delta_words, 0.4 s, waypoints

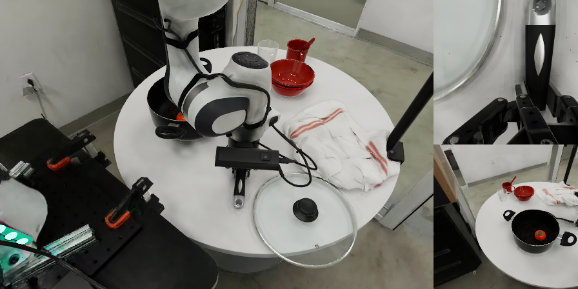R 55 609 423, 0 100 0, -99 0 12, 24. Camera 628, -1 76 65, 100 2 0

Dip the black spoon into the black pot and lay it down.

R left 16 up 156 away 7 tipnear 6 cw 2 tipleft 1 close 24
